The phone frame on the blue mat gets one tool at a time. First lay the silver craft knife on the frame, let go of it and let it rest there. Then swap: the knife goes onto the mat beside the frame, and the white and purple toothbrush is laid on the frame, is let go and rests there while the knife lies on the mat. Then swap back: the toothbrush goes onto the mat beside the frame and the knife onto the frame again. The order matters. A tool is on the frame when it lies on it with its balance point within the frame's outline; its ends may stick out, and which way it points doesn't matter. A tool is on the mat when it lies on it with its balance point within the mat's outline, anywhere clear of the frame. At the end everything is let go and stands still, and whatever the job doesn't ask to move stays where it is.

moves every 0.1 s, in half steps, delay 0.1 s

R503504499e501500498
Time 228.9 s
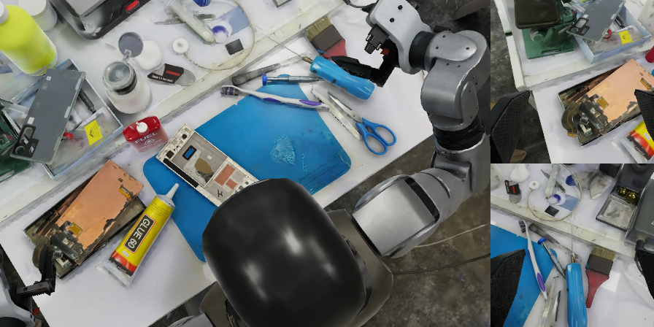C579 R537707335431558543553500585083e575706287 L422711259482559579597497525082e456708205

R505514499498500496500e507498492
R514526497495500490500e514494485
R519538495492498486500e520490479
R524548491492498483500e525488471
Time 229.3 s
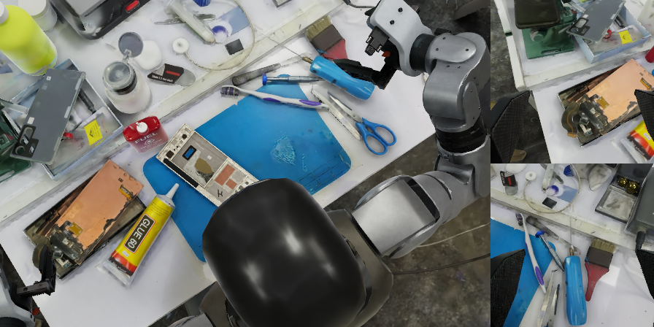C579 R540712335435563542554500584083e577705284 L422711259482559579597497525082e456708205

R528554489490498485500e529484464
R530556485490500485500e531478460
R534556483490504489500e533472457
R535552481491508492500e532468454
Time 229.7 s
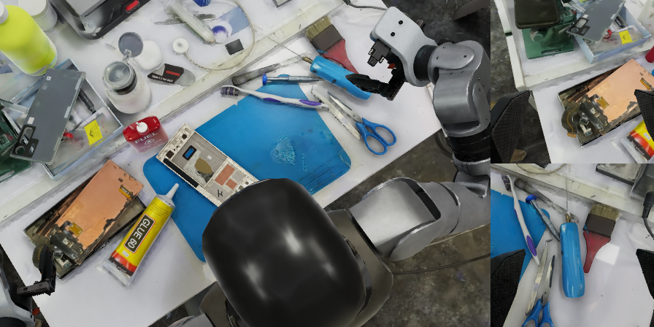C579 R547723332443573537556501583083e582701277 L422711259482559579597497525082e456708205

R537548481492512498500e531462453
R541540483493518500500e527456456
R546534486495526501500e526452457
R551526489496534502500e521450461
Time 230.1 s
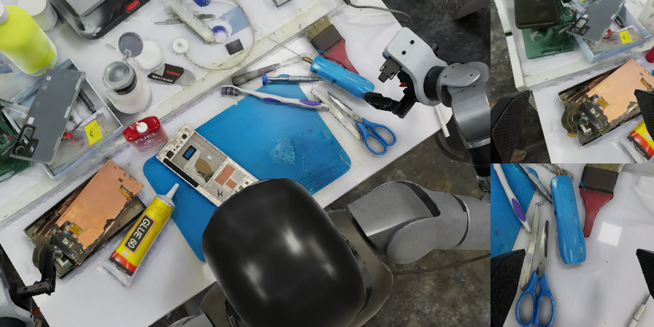C579 R555733327451578538565504576083e587694269 L422711259482559579597497525082e456708205

R559522491499540502500e517448464
R567516494500546500500e514448469
R572510497501548498500e510450476
R574504498499548497500e507456481
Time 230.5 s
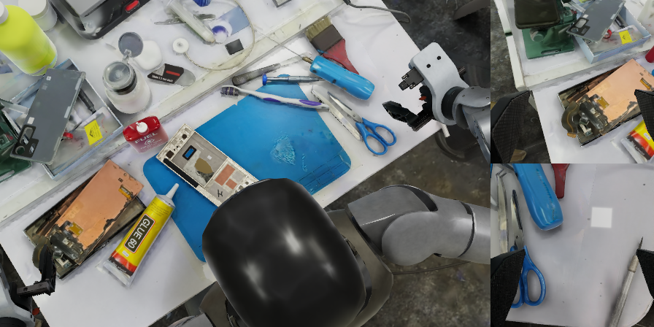C579 R568738324464581547582504557083e590685263 L422711259482559579597497525082e456708205

R571502499500544496500e504460486
R565498497501540494500e503466488
R553496497501532494500e502474489
R538496499502522497500e500484493
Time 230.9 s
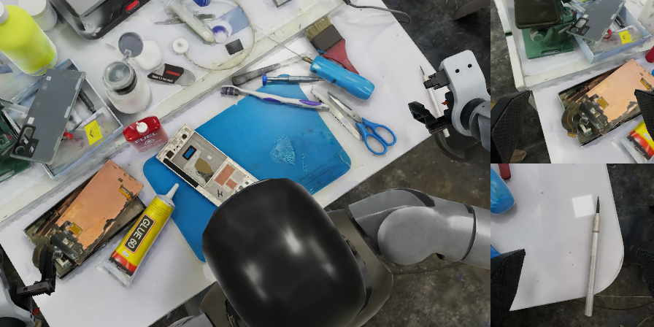C579 R578739322479583552593501536083e591679261 L422711259482559579597497525082e456708205

R521494504504512498500e499490497
R512494503
R506496501
R504496500
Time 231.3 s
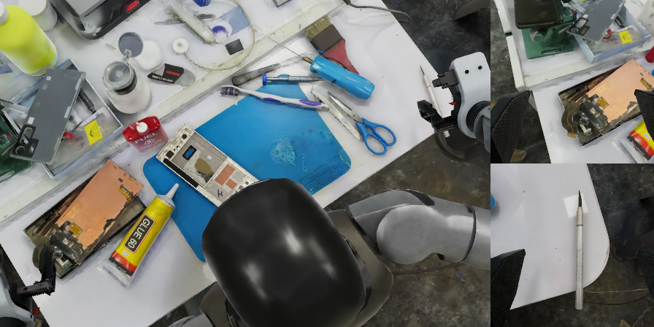C579 R580739322482582554595500532083e591677260 L422711259482559579597497525082e456708205

R504496500
R504494500
R503496502
R503496502
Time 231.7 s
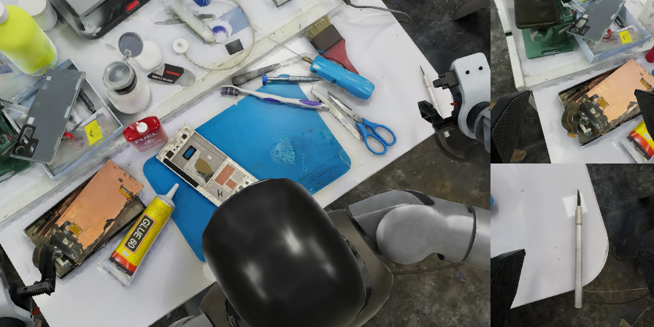C579 R581738322483582554595500531083e591677260 L422711259482559579597497525082e456708205

hold
hold
hold
hold
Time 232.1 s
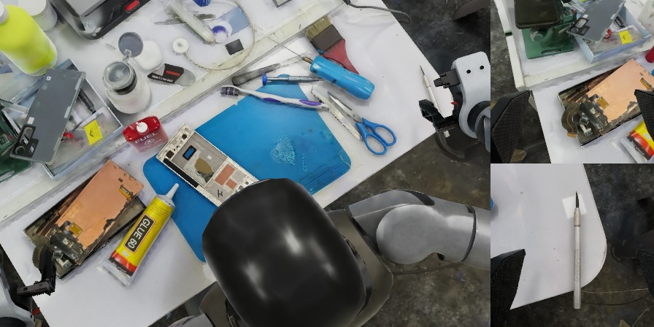C579 R581738322483582555595499531083e591677260 L422711259482559579597497525082e456708205

R500506500500500500460
R500510500500500500460
R500514500498500499460
R500516500498500499475
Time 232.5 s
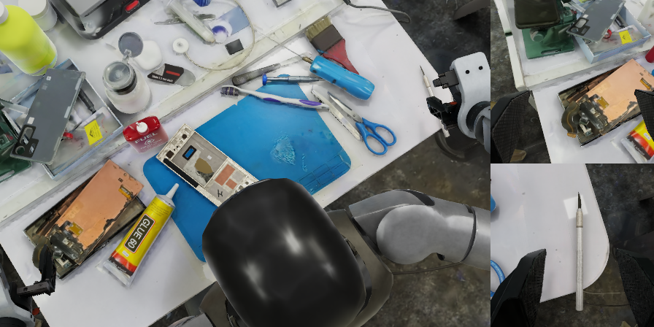C579 R580739322481582555595501531039e591678260 L422711259482559579597497525082e456708205

R502516501498498499488
R502516501
R502516501
R500516500
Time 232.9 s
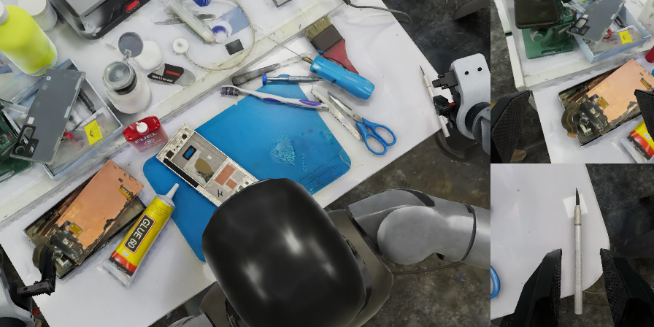C579 R581741323482582555595500530027e591679261 L422711259482559579597497525082e456708205

R500516500
R500516500
R500516500
R500516500
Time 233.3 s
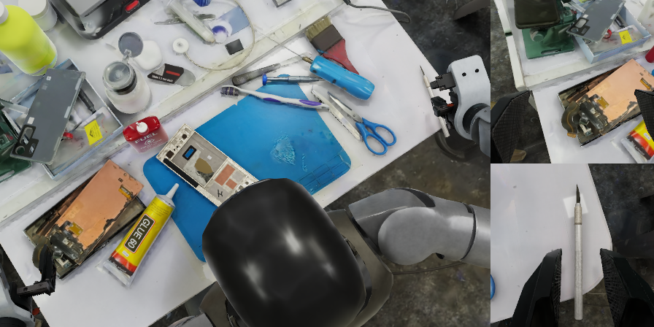C579 R581744323482582554595500531027e591681261 L422711259482559579597497525082e456708205

R500516500
R501516498
R501516498
R500516500
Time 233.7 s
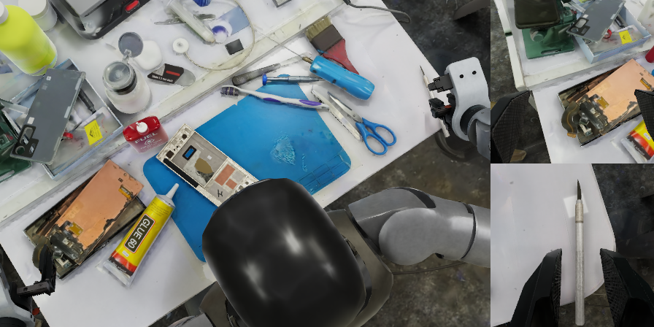C579 R581746323482582554595501530027e591682262 L422711259482559579597497525082e456708205

R500516500
R500516500
R500516500
R500516500
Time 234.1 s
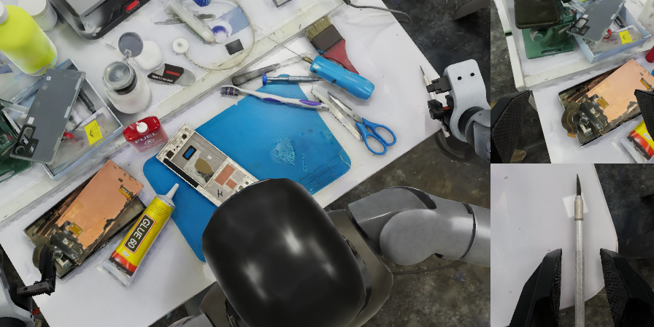C579 R581748323482582555595500530027e590684262 L422711259482559579597497525082e456708205

R500514500
R498512499
R498510499
R498510499
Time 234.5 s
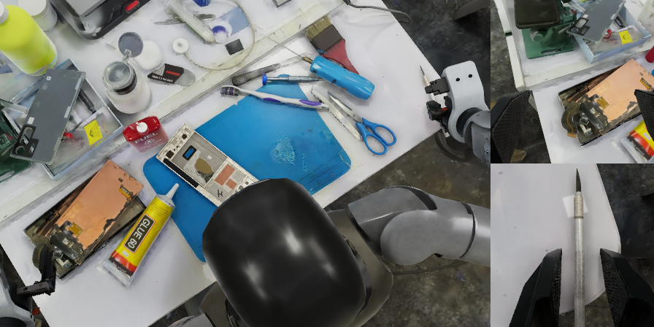C579 R581750323483582554595500530027e590685262 L422711259482559579597497525082e456708205

R498512499
R498512499
R498512499
R498510499
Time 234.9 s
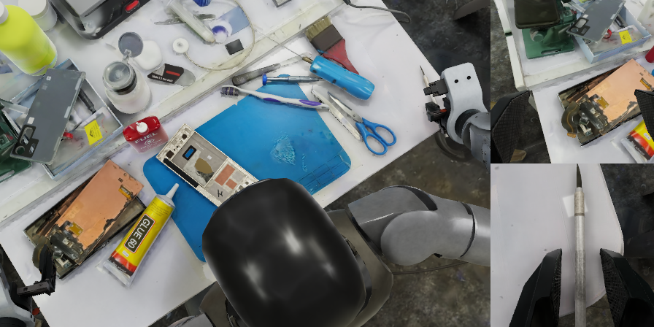C579 R581752323483582555595500530027e590686263 L422711259482559579597497525082e456708205

R498512499
R499514497
R500500500500500500500
R500500500500500500500
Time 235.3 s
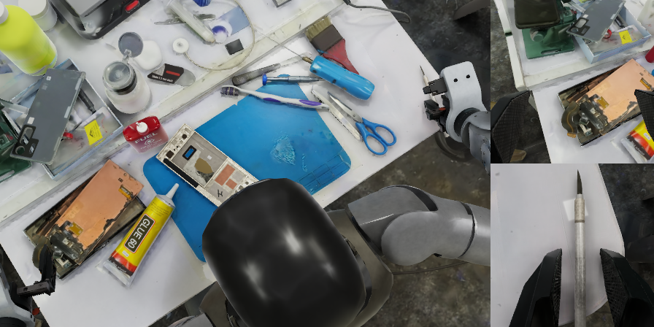C579 R580752324481580556595500531027e590687263 L422711259482559579597497525082e456708205

hold
hold
hold
R497502501500498500473
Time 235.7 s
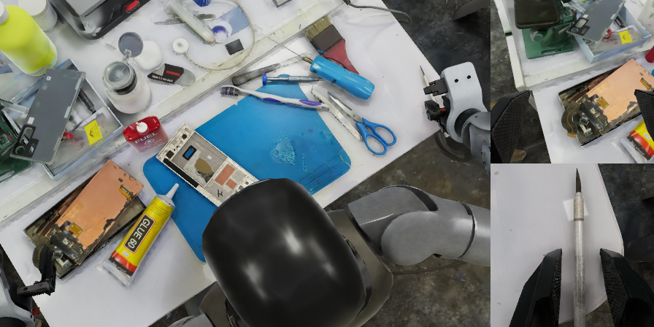C579 R581752324482581556595501530027e590687263 L422711259482559579597497525082e456708205

R497502501500498500473
R500502500498500499487
R501502498498500499493
R499502497498500499494
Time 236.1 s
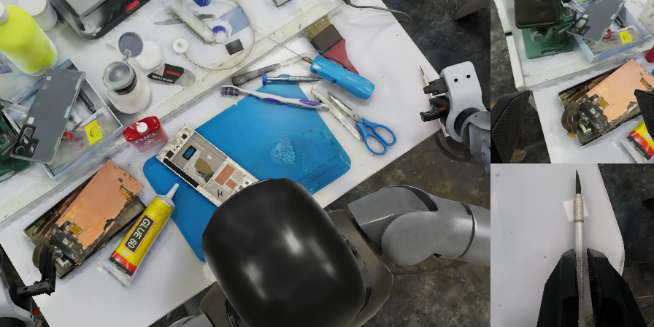C579 R580752324482580556595500530007e590686262 L422711259482559579597497525082e456708205

R499500497500500500494
R498482499
R498464499
R499430502
R494406510
R491430511
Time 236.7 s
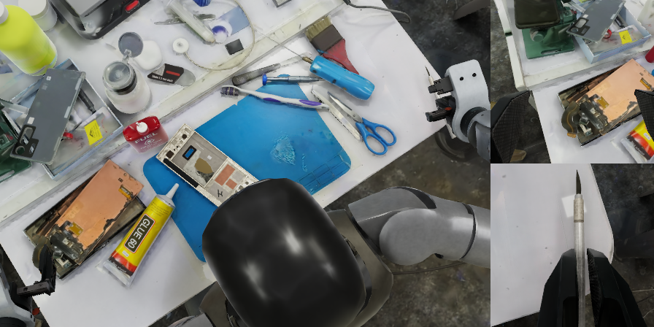C579 R582743322483582554595499530007e591682261 L422711259482559579597497525082e456708205

R489462514505500503494
R494486510
R499492506
R500494504
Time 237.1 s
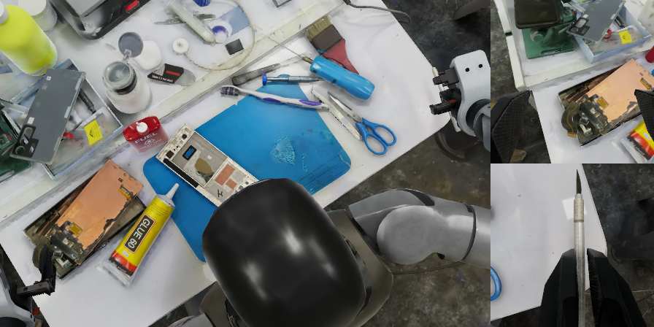C579 R581739324483581555595499531007e591678261 L422711259482559579597497525082e456708205

R500494504
R498496503
R499496502
hold
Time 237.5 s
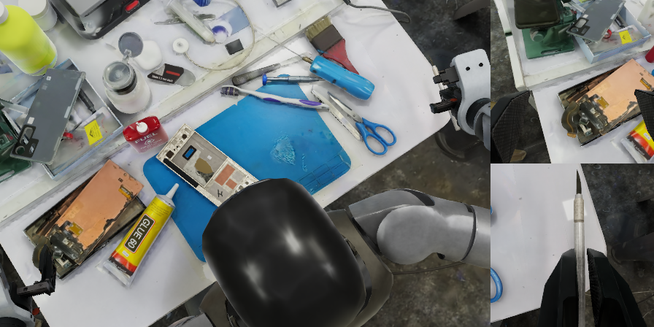C579 R580738324482581556595500531007e591678261 L422711259482559579597497525082e456708205

hold
hold
hold
R470500491500488500494
R442500484500478500494
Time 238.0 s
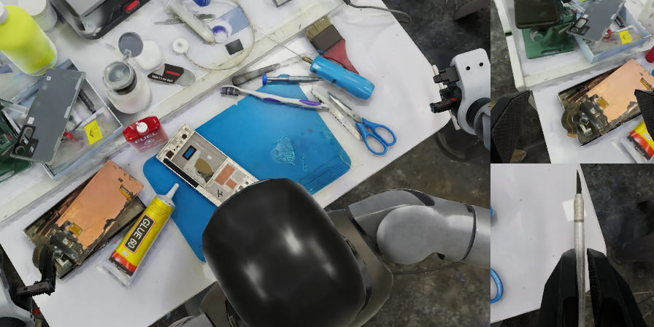C579 R580738324482581556595499531007e591678261 L422711259482559579597497525082e456708205

R450500486500480500494
R447502484498480499494
R437502480498476499494
R421502473498470499494
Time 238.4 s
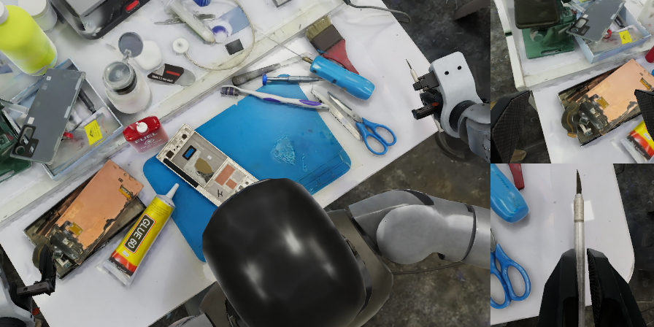C579 R569737322473580553590501544007e591677261 L422711259482559579597497525082e456708205

R445504478498480499494
R445504478498480496494
R436504478498476496494
R418502474498468499494
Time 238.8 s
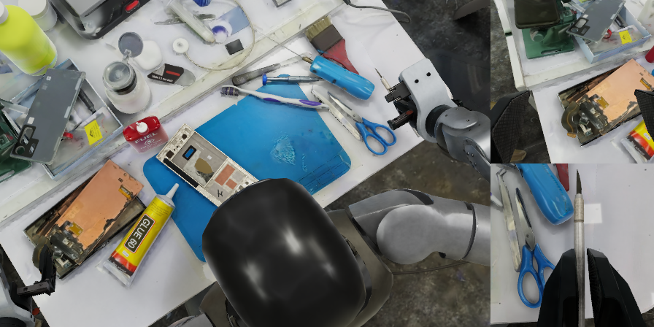C579 R560737319468581550584500554007e591677263 L422711259482559579597497525082e456708205

R442504479498478499494
R444504477498480499494
R436504475498476499494
R418504469497470501494
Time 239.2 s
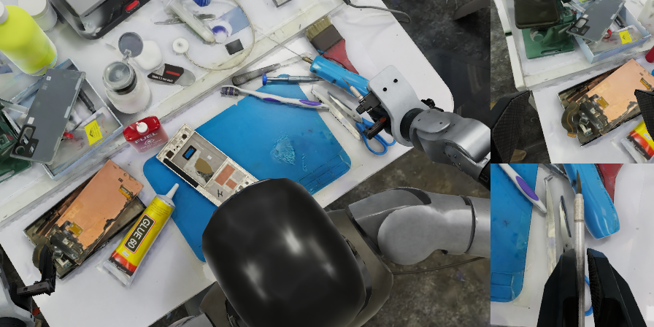C579 R549737316462581545575498566007e591677267 L422711259482559579597497525082e456708205

R443504475496480500494
R445506471494480499494
R436506471496478500494
R420506466496472500494
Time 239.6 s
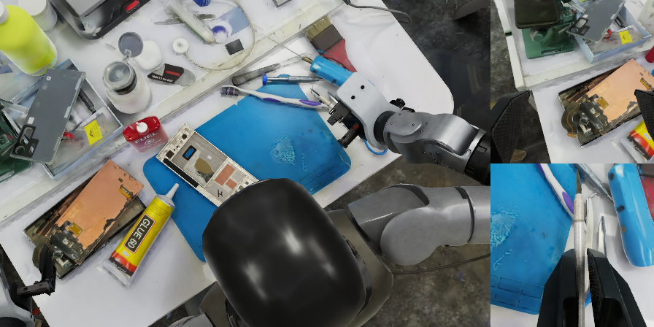C579 R535736313455580539563498578007e589679276 L422711259482559579597497525082e456708205

R449510469494480499494e483500551
R452512467492480498494e478500555
R440510468494478499494
R422508467496472500494
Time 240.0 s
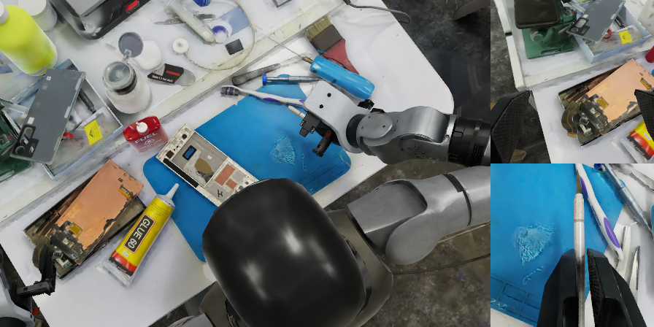C579 R523736311449579533552498586007e586681286 L422711259482559579597497525082e456708205

R457520462491480495494
R464528459489480491494
R449524464494476491494
R429518466497470493494
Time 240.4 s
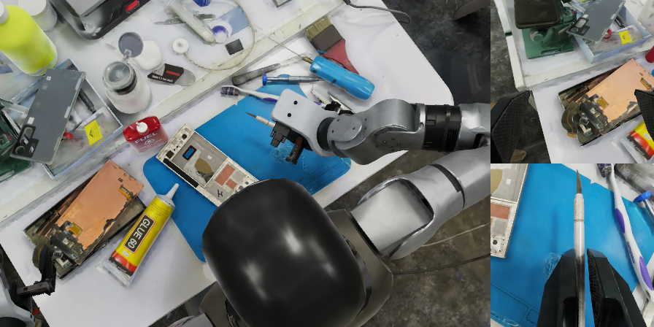C579 R513737307445579526542499591007e580687294 L422711259482559579597497525082e456708205

R465526469495478490494
R465524472496478488494
R449518476498474492494
R428514473499468495494
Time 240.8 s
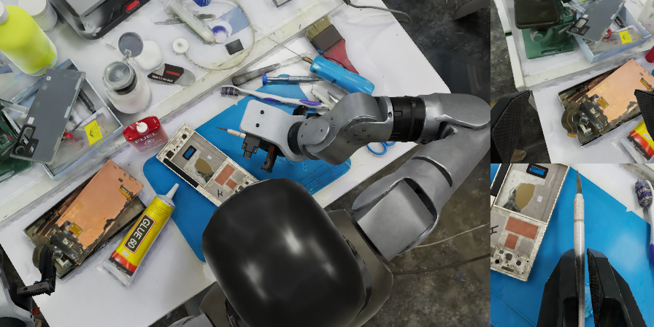C579 R500738303442580515526501597007e569697301 L422711259482559579597497525082e456708205

R460518481500478493494
R459520482502478492494
R445520483503474495494
R429518483505470499494
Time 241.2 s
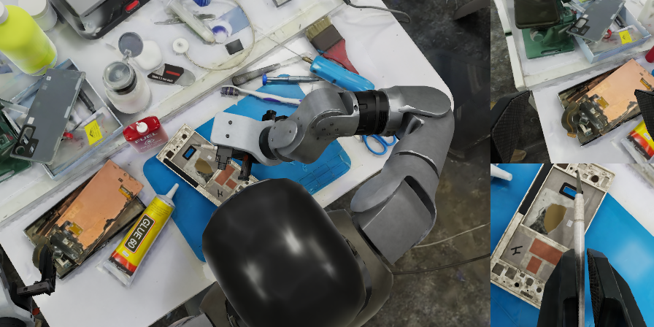C579 R492741299442582506514502599007e559702304 L422711259482559579597497525082e456708205

R451534492505478496494
R465544495505484496494
R480536502507492497494
R485520505509494501494
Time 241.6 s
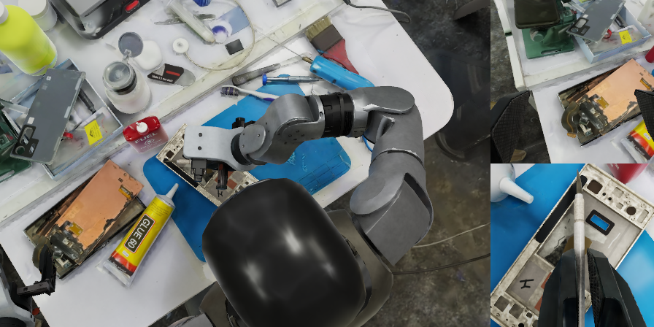C579 R484748296444583499503503600007e549705305 L422711259482559579597497525082e456708205

R491506506508496502494
R493502503505496503494
R496502502
hold
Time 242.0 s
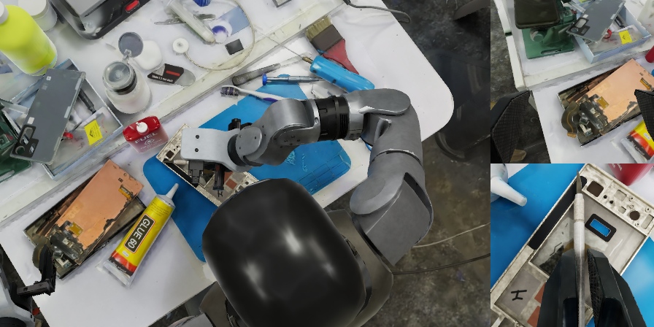C579 R483749297442582500502502600007e549706305 L422711259482559579597497525082e456708205

R499502502504496498520
R501502503504496498520
R500500500504496498514
hold
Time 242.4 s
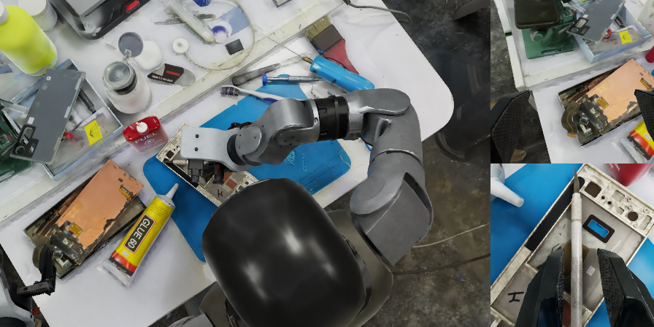C579 R482749297442582500502501600025e549706305 L422711259482559579597497525082e456708205

hold
hold
hold
R501488498
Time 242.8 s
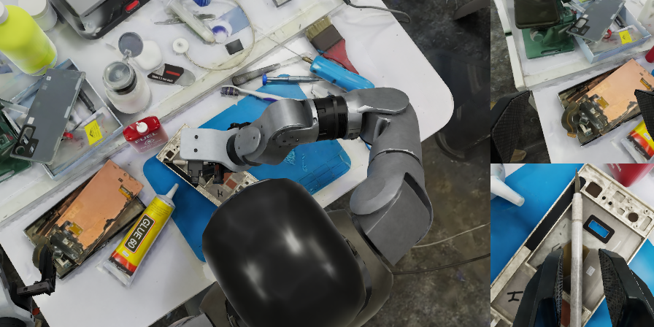C579 R482749297443582500501500600025e548705305 L422711259482559579597497525082e456708205

R500476500
R498456499
R492438505
R495452501
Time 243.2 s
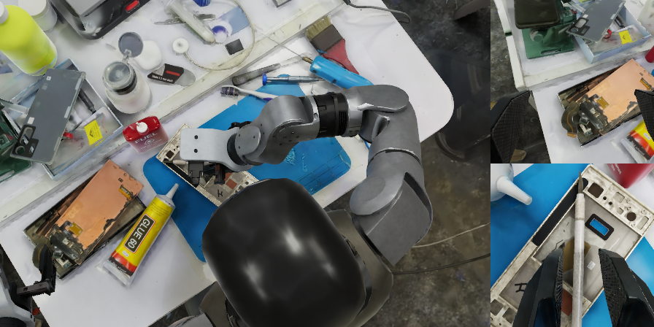C579 R483744297444583500500500600025e547704306 L422711259482559579597497525082e456708205

R495474501
R495488501
R493490503
R492490505
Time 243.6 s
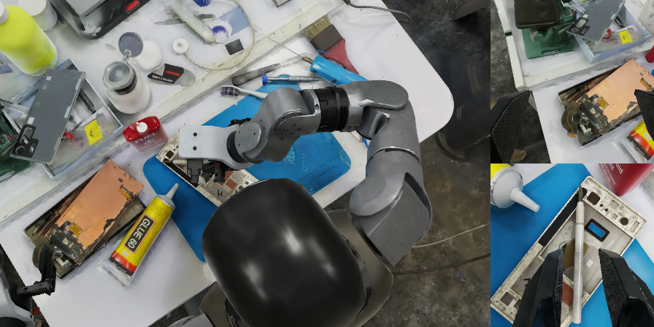C579 R483742296445583499500500600025e547703307 L422711259482559579597497525082e456708205

R492490505
R493492503
R496496502
hold
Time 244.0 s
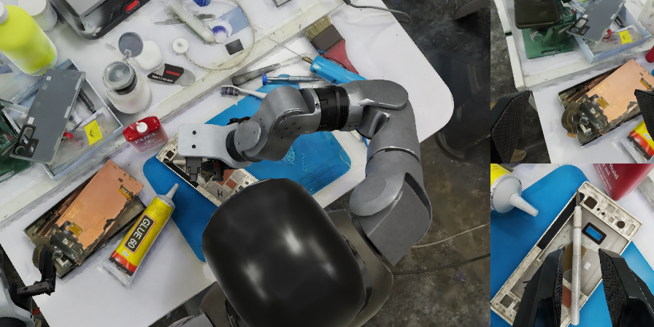C579 R483741297443582500500500600025e547703307 L422711259482559579597497525082e456708205

hold
hold
hold
R505514499
R512530496
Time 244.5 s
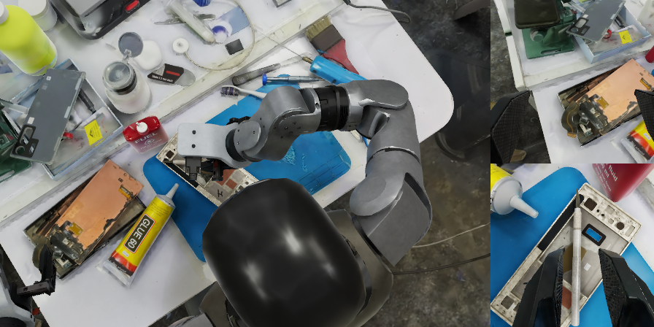C579 R483741297443582500501501600025e547704307 L422711259482559579597497525082e456708205

R512542496503498499500
R509544496
R504534498
R503528502
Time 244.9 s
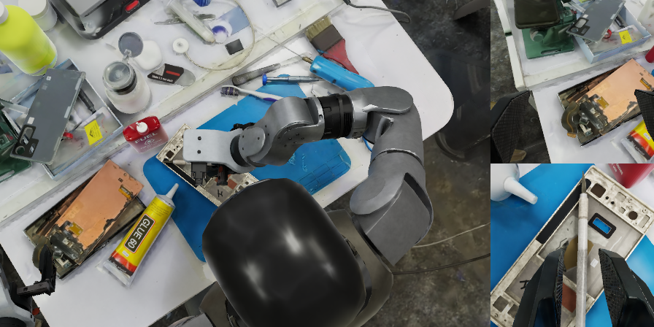C579 R484748296443582500500500600025e549705305 L422711259482559579597497525082e456708205

R503518502
R503514499
R504510498500500500475
R504508498500500500475
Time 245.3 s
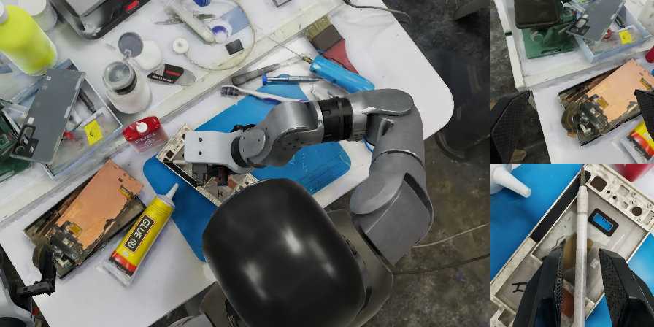C579 R484749296443582500500500600019e550706305 L422711259482559579597497525082e456708205

R504506498498500499488
R505506499499500497493
R505506499499500497493
R505506499499500497494
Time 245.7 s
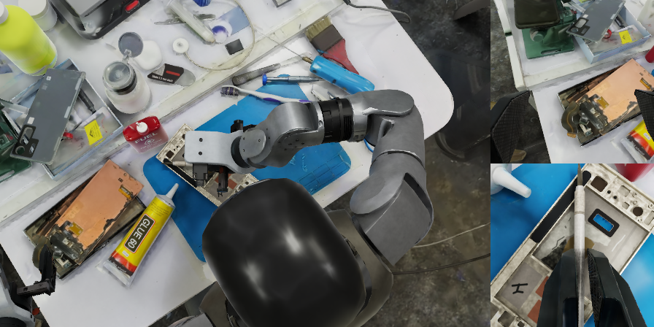C579 R484749296442581500500500600007e550706305 L422711259482559579597497525082e456708205

R503494499
R503482499
R504462498
R498444496
R494454499
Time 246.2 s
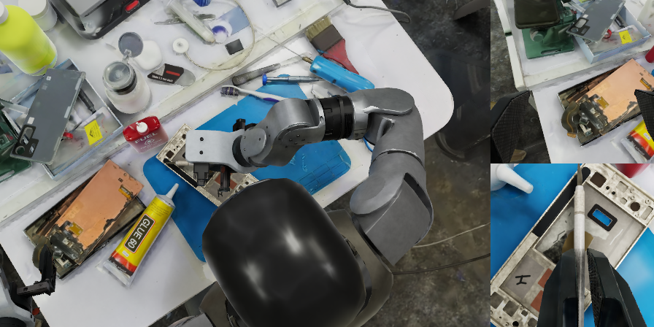C579 R485745296444583500500500600007e550705305 L422711259482559579597497525082e456708205

R495474497
R496488500
R496490500
R494490499
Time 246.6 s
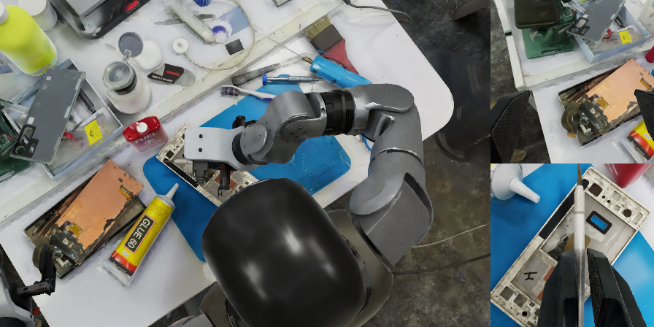C579 R485743296444583500500501600007e549704306 L422711259482559579597497525082e456708205

R494490499
R495492501
R496496500
hold
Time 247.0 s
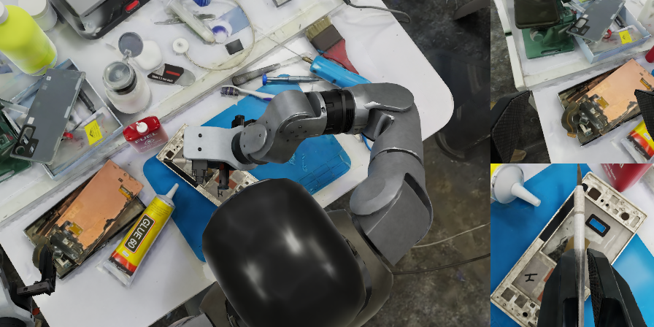C579 R484742296443582500500500600007e550703306 L422711259482559579597497525082e456708205

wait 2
R519500519502498501494
R538500537502496501494
R551500554502494501494
R550500556501492503494
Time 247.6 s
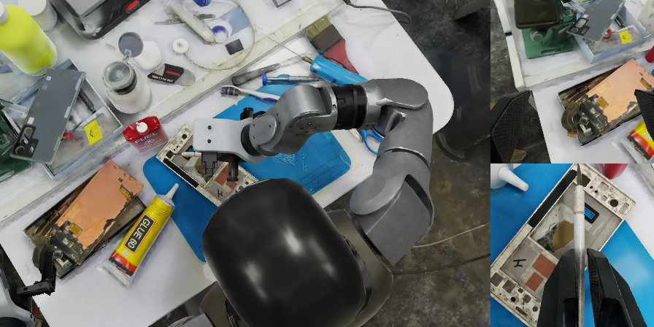C579 R489742300444583499499501600007e554701307 L422711259482559579597497525082e456708205

R545500553501494503494
R546508551502494504494
R549518553502494501494
R544520548
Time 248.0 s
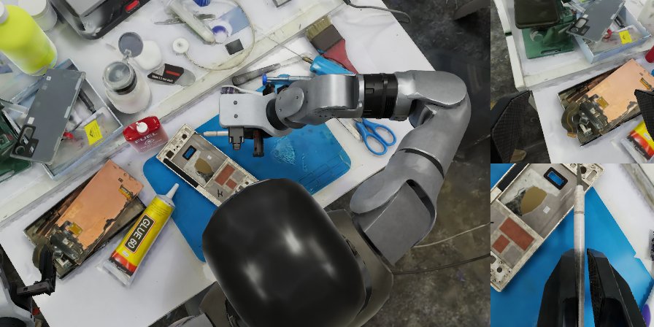C579 R500744310443582496495501600007e564693306 L422711259482559579597497525082e456708205

R527530533
R518542520502498501494
R512538514
R510528511
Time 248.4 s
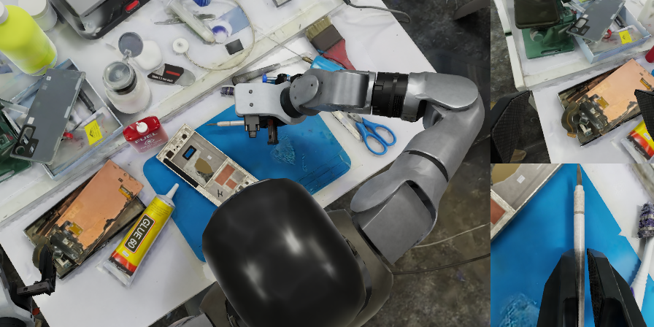C579 R502749314442581495493501600007e567693305 L422711259482559579597497525082e456708205

R508518507
R509514505
R509512505
R508510502
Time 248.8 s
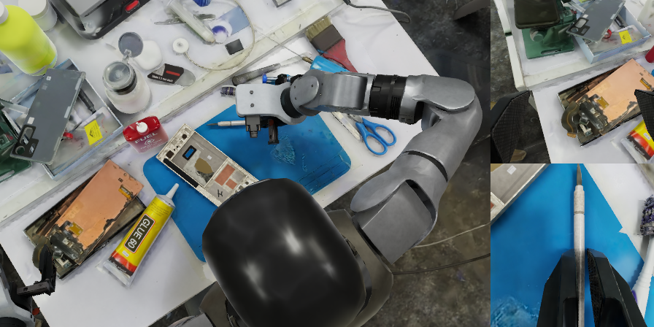C579 R502750314442581495493501600007e567694304 L422711259482559579597497525082e456708205

R508508502502500497524
R508506502502500497524
R508506502502500497517
R507504504
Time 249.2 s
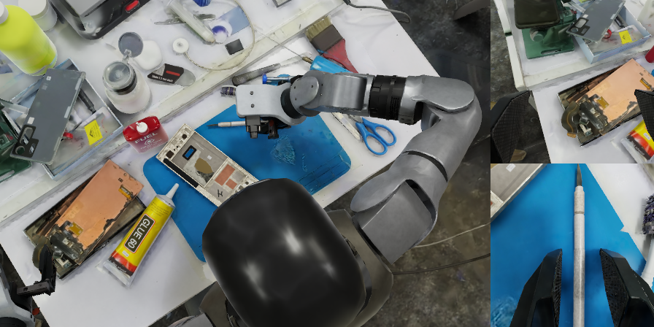C579 R502751314442581495492500600028e567694304 L422711259482559579597497525082e456708205

R506504501
R506504501
R503502502
R503490502
R503478502
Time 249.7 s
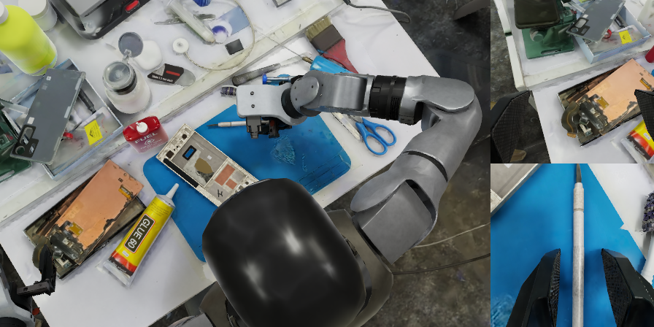C579 R503751315443582496492500600029e567693304 L422711259482559579597497525082e456708205

R500452500
R492432498
R491448495
R491474495
